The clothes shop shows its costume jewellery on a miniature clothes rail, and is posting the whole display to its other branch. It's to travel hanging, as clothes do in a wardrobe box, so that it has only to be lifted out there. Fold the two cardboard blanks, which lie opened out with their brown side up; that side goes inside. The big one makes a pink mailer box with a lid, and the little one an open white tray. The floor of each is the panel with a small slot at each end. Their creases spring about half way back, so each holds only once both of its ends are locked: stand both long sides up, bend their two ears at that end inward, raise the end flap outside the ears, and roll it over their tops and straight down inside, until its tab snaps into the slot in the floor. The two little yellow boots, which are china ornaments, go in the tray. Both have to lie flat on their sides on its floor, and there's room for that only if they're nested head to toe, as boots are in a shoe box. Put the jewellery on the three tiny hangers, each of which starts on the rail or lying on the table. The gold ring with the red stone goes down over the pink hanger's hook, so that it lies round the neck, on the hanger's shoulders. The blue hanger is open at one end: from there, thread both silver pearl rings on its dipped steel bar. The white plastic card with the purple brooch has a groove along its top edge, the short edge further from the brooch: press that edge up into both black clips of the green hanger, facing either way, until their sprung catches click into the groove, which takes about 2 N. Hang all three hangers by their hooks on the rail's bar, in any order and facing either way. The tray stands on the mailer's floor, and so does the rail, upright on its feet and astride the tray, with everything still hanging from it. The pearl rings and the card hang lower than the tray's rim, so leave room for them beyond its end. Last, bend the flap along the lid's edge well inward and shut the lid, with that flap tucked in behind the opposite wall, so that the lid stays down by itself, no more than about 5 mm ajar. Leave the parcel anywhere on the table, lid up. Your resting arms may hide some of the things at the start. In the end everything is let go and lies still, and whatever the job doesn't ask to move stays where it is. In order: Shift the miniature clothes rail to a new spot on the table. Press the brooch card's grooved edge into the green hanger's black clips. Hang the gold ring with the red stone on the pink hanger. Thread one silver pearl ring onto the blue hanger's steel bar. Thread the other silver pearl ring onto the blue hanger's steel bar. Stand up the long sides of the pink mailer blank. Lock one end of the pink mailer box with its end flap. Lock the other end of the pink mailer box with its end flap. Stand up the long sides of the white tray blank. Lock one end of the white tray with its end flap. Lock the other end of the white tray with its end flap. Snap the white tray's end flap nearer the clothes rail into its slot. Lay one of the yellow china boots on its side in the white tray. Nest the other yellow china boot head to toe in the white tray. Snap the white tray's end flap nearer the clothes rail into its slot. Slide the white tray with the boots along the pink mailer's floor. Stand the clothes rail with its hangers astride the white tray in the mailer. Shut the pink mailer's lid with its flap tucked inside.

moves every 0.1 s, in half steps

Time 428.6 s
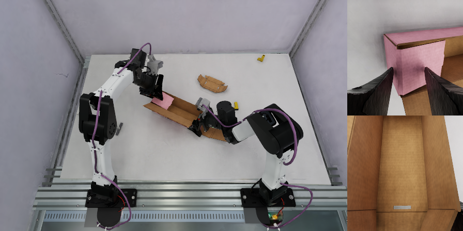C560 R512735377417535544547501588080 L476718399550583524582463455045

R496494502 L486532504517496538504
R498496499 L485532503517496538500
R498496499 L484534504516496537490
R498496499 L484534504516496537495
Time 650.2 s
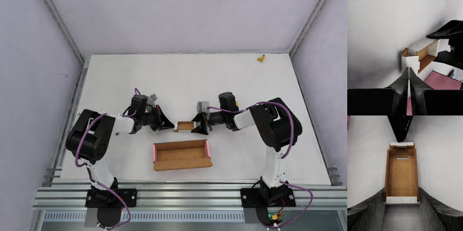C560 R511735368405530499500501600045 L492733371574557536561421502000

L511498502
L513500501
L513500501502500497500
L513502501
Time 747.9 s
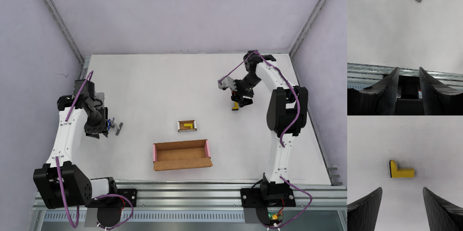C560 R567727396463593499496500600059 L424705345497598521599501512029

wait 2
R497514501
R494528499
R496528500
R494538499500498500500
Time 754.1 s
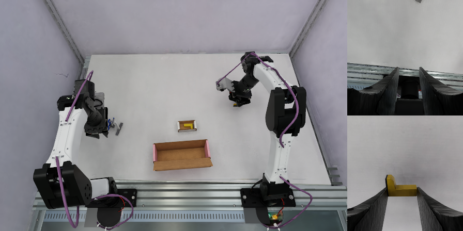C560 R564727396464593499498501600041 L424705345497598521599501512029

R428440476490548485490
R409458461487566479490
R403464455485576478490
R411466462493586477490
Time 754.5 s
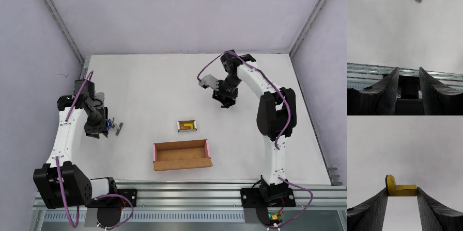C560 R551724390472596498517507598041 L424705345497598521599501512029

R417466468500592479490
R420472467506594482490
R417474468510596487490
R415474471516596493490
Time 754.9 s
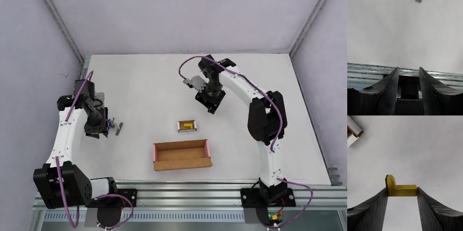C560 R535722381485599504556505583041 L424705345497598521599501512029

R414474473521596496490
R414478473523596500490
R413484470526594503490
R417490468527594509490
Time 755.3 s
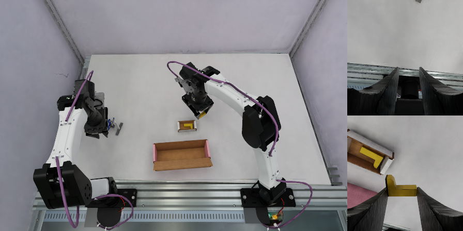C560 R522720375492599514581499559041 L424705345497598521599501512029

R417494468529594514490
R424500476531588518490
R428504484533584519490
R451528501528562516490
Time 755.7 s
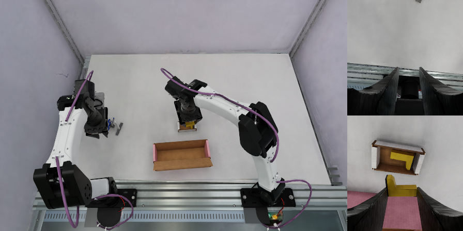C560 R509723365497597525598498522041 L424705345497598521599501512029

R471550518522542513490
R488540528518526508490
R494518534517516507490
R493500535515510506490
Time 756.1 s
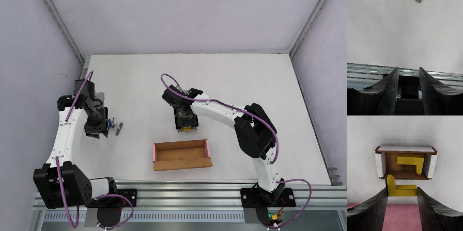C560 R507729364498596528599499511041 L424705345497598521599501512029

R496498530514506504490
R501498526511506502490
R504498525511506502490
R504500521509504501490
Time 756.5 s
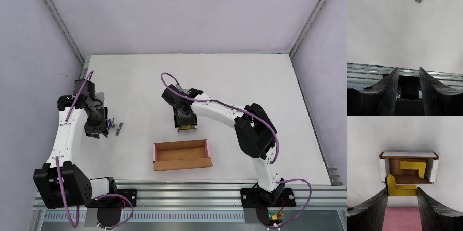C560 R505729366496595532600501509041 L424705345497598521599501512029

R505500515507502500490
R507500508
R502498504
R502496501
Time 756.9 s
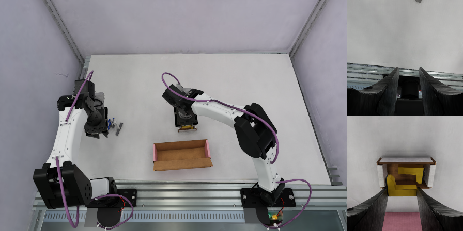C560 R506729368497594534600500508041 L424705345497598521599501512029

R500494500
R501494498
R499494497
R499496497
R499496497
R499496497
R499496497
hold
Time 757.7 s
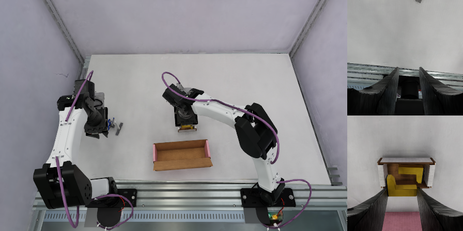C560 R506729368497594535600501508041 L424705345497598521599501512029

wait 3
R500506500
R497510501
R496514502498500499490
R495516504
R495522504
R495526504
R496530502
R496536502
R497540501
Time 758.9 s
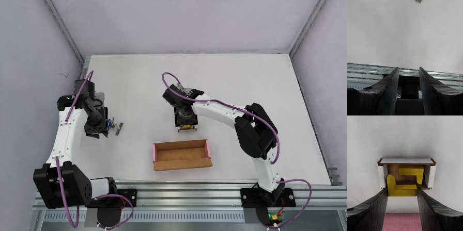C560 R506730368496593535600501508041 L424705345497598521599501512029

R496540502
R495536504
R496532502
R496530502
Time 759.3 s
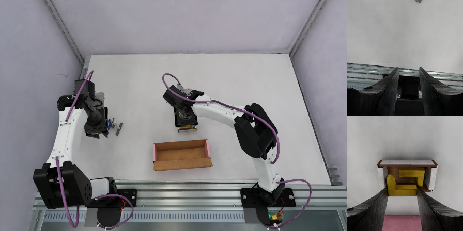C560 R506730368496593536600502508041 L424705345497598521599501512029

R497530501
R497530501
R497530501
R500528500
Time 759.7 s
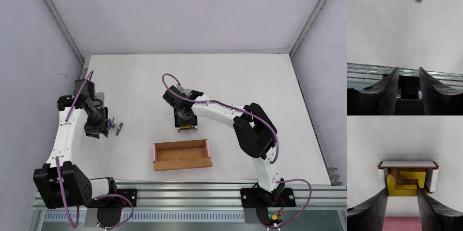C560 R505731368496593536600502508041 L424705345497598521599501512029

R500524500
R500512500
hold
hold
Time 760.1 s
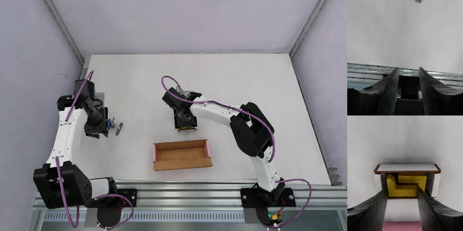C560 R506735368497594534600500508041 L424705345497598521599501512029

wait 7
R500498500
R500500500
R500500500500500500514
R500500500500502500506
R500500500500502500506
hold
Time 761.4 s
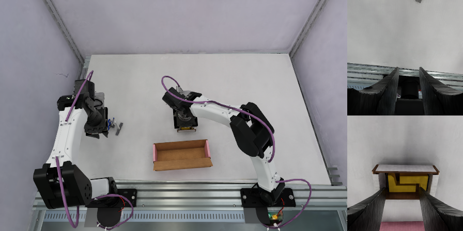C560 R506735368497594534600500507047 L424705345497598521599501512029

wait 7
R498492499
R500484500
R500476500
R500470500
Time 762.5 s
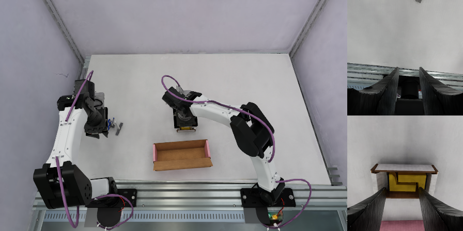C560 R506734368497594534600500507047 L424705345497598521599501512029

R500458500
R501450498
R502442497
R505438496
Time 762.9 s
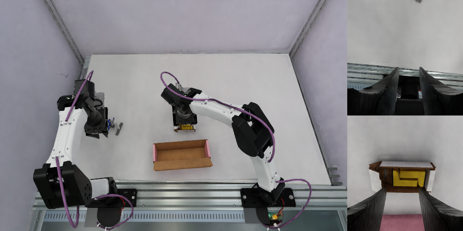C560 R505729369498594534600500507047 L424705345497598521599501512029

R506450494
R506460494
R506468494
R505470496
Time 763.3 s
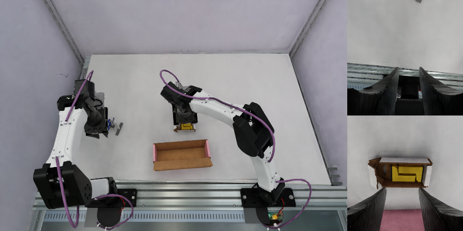C560 R505727368499594533600499507047 L424705345497598521599501512029

R501470498
R500470500
R499470502
R497474501
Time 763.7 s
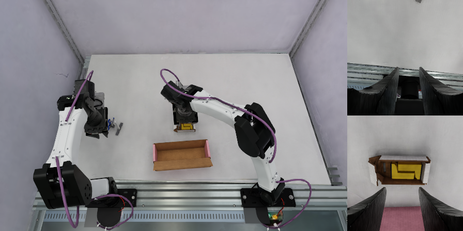C560 R506725368498594534600500507047 L424705345497598521599501512029

R497484501
hold
R501506498
R501510498
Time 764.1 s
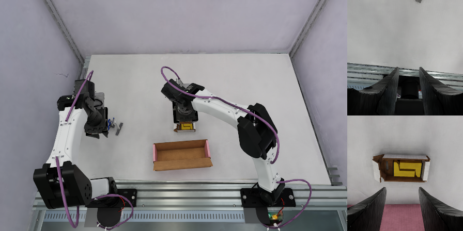C560 R505722368497594535600501507047 L424705345497598521599501512029

R501508498
R501508498
R501508498
R501508498
R501508498
R501508498
R502508501
R512504503
R521500503
R520502502499484509500
R519502504501468519500
R508496507503454530505
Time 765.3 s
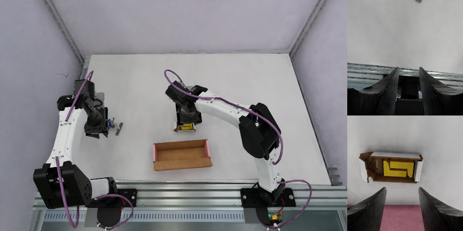C560 R510726367495595531599501512047 L424705345497598521599501512029

R488484512507446539505
R475480515510440546506 L535512523509498484500
R470484512509436547500 L569526545519496467500
R471486511509436547505 L600538563527494453495
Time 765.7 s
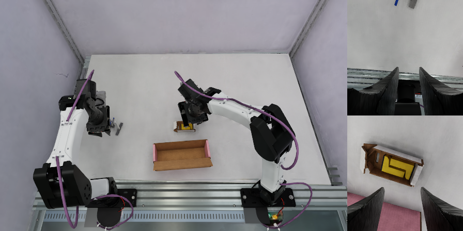C560 R511727367474592528593516534053 L428706348502597526599495512029

R472486509509436547500 L618546571531492444495
R472482509509434547506 L628542575528492440494
R472478504511434548500 L632534579526494436500
R474476505518436548500 L636530577525496434500
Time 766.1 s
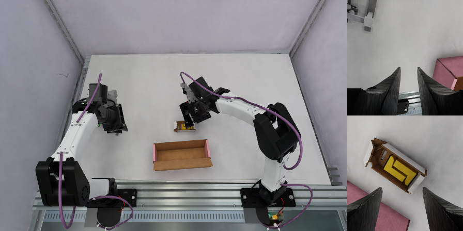C560 R511728369453586519578530555059 L444713357524590536595470513024

R477478500526438547500 L638532574522498431500
R478476499535440548500 L641530564516502433500
R476470505541444549500 L645524561514508432500
R476464509547446551500 L644520559512510433500
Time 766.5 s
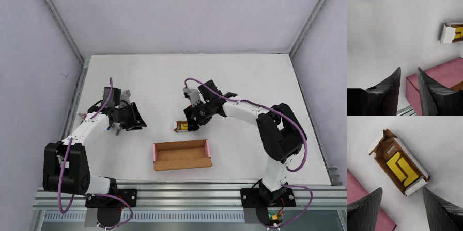C560 R512730367439578514561535571059 L461720363545580539585448511024

R478462515550446553500 L641520552510512432500
R479462513551446551500 L607530539508510447500
R480462511551446551500 L576540528510508459500
R482462508551448551500 L543524518511504474500
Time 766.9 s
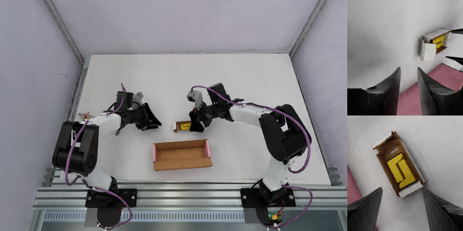C560 R512730368423562512537529588059 L477729369564567537570429508024

R484460504551446551500 L526504511510502483500
R485462503551446551505 L518488506510504487500
R486462501551446551505 L515486502509504489500
R488482497545450545500 L512490495505504491500
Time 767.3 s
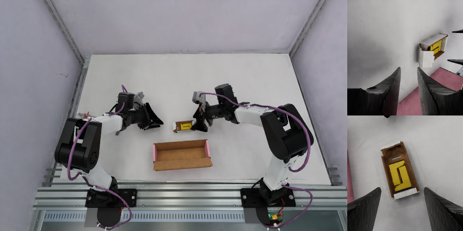C560 R512727370412547508518517597063 L478730371566564540568427506023

R490504489539454541500 L510494492502504492500
R491508488527466530500 L508496491501504494500
R492500486517474522500 L507496492
R493488489513482517500 L505496496
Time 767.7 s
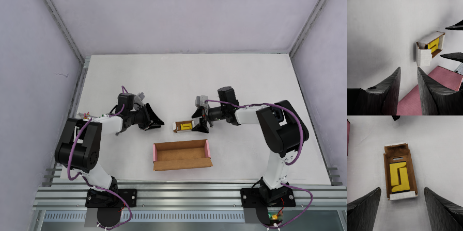C560 R511729369407536500502505600063 L479729370568561540565424504023

R493484492510486515500 L501496498
R495488493506488513500
R496492491503490511500
R497494489501490510500
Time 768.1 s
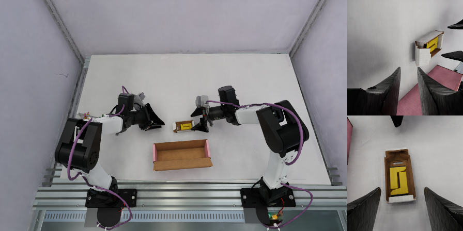C560 R511727370405532499499501600063 L480729370569561539565424504023

R499500490499492506500
R499504490498496503500
R501504494
hold
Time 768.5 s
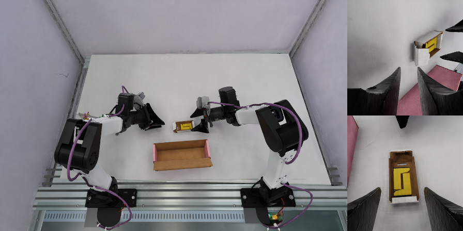C560 R511727368405530496496501600063 L480729370569560540565424503023

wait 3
R498506503498498499500
R496514502498494499500
R494520503498492499500
R493520505500488500500
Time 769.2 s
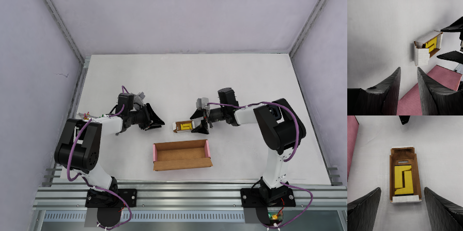C560 R510730368405530494494502600063 L480729370569560540565424503023

R493516505502490501496
R494512503502492501500
R495510501
R496510502
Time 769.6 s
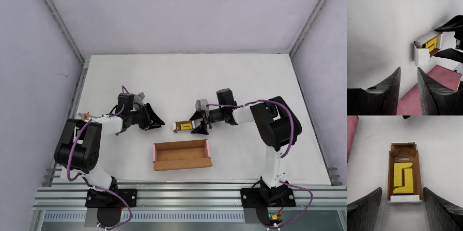C560 R510734368405531491492502600060 L480729370569560540565424503023

R495512504
R494512506
R494506506
R494504506
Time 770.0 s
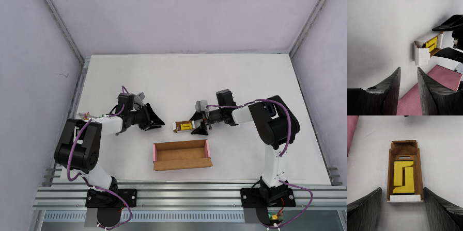C560 R510735368405530490490502600060 L480729370569561540565424504023

R497504505
R497504505
R497504505
R497504505
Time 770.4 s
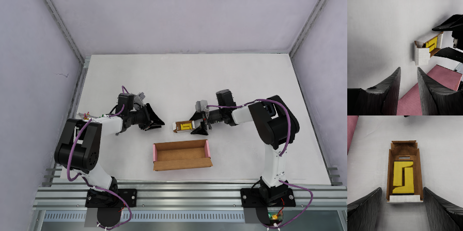C560 R510735368405529490490502599060 L480729370569561540565424504023

R497502505
R498502503
hold
hold
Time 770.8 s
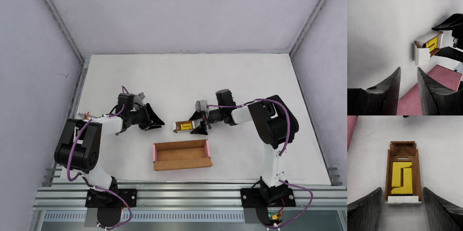C560 R509735368405529490490501599060 L480729370569561540565424504023

hold
R499502502499502497491
R501502503499502497491
R501502503499502497487
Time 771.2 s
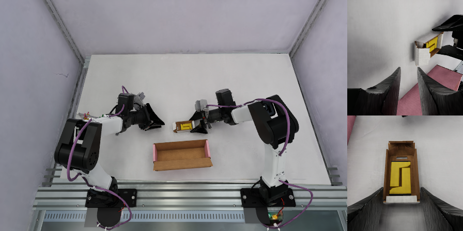C560 R510735369405530491490501600051 L480729370569561540565424504023

R503502499498502499493
R501502498498500499488
R501502498498500499492
R500502496498500499493
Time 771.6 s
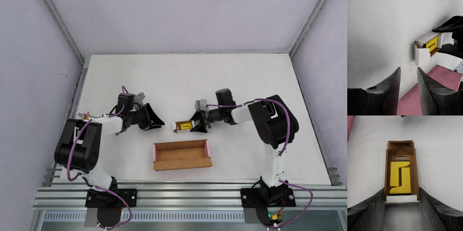C560 R510735369405530491491501600045 L480729370569561540565424504023

R501502498498500499493
R501502498498500499494
R501502498498500499504
hold
R501502498498500499490
hold
R501502498500500500504
hold
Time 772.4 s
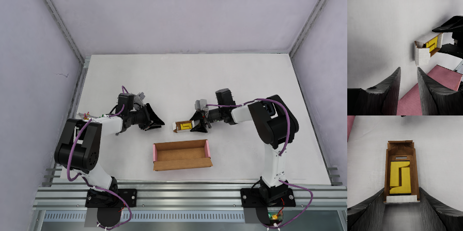C560 R510735369405530491491501600045 L480729370569561540565424504023

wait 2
L508506498499498497500
L515514495500494496500
L522518494500490493500
L528518500501488491500
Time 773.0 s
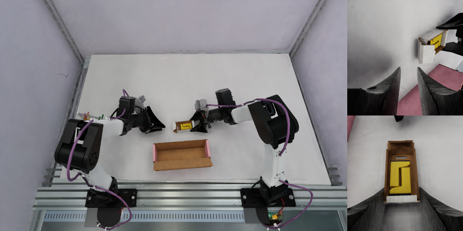C560 R510735369405530491491501600045 L480731368568561539565424506023

L522506510503488490500
L520504517505488491500
L519506516504488493500
L518508513503492495500
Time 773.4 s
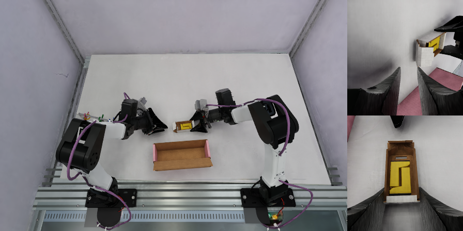C560 R510735369405530491491501600045 L483732367568559543562422508023

L521506512501494494500
L521506512500494496500
L522504513
L523504511
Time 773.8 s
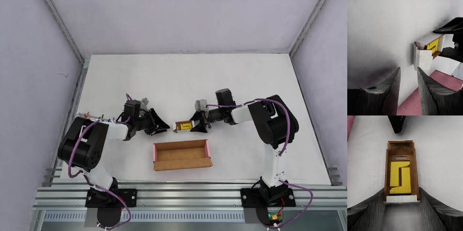C560 R510735369405530491491501600045 L486733368568558544562422508023

L519504511
L513502514
L508500514
L506498513
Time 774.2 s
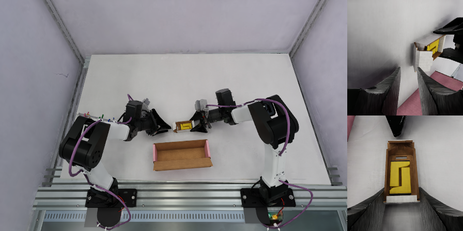C560 R510735369405530491491501600045 L487734368568559544562422509023

L506498513
L506498513
L507498511
L507496508
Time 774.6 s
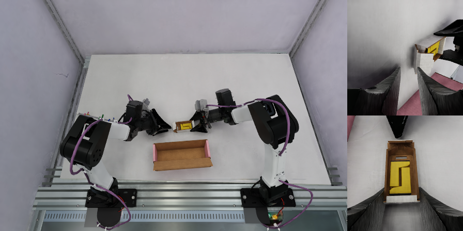C560 R510735369405530491491501600045 L487734368568558544561421510023

L505494507
L503494506
L500496507
L501496505
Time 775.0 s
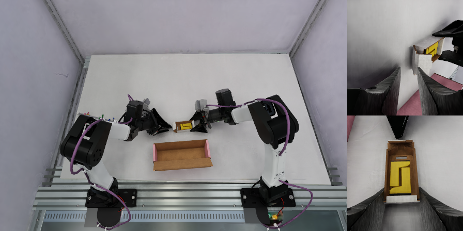C560 R510735369405530491491501600045 L488734369568558545561421510023

L501496505
L500496504
hold
hold
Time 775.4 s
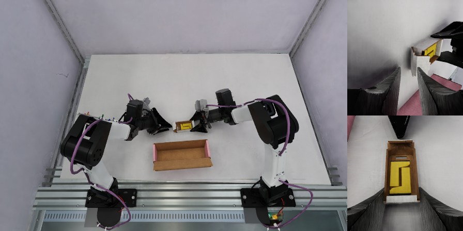C560 R510735369405530491491501600045 L488733369568557545561421509023

hold
L504500500
L509498501
L515498502500500500495
L519498499500502500495
L517500498
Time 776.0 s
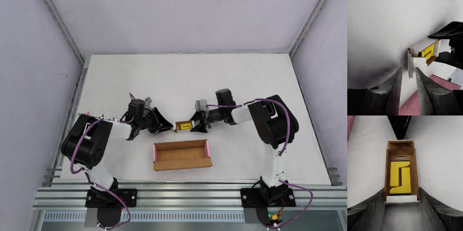C560 R510735369405530491491501600045 L489733370568557545561421508019

L513498501
L513498501
L513500501
L512502500498498503500
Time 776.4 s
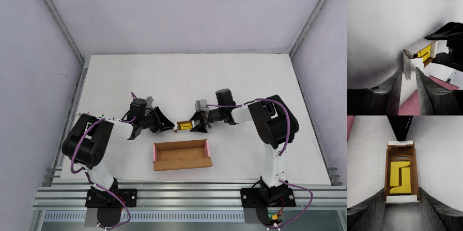C560 R510735369405530491491501600045 L491732370569557545560421508019

L513504498
L511504497499498506500
L509508496498500508500
L506510497495500509500
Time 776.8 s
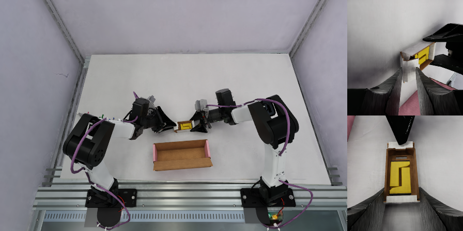C560 R510735369405530491491501600045 L493732371567558546562422507019

L509508496495500509500
L507508495496500511500
L507508495496500514500
L506506494495500516500
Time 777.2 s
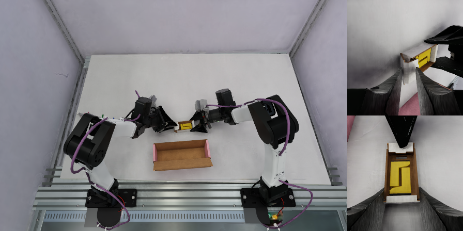C560 R510735369405530491491501600045 L494733371564561546565425510019

L504506493495502516500
L502504492497502517500
L502504492497504517500
L502502492499504518500
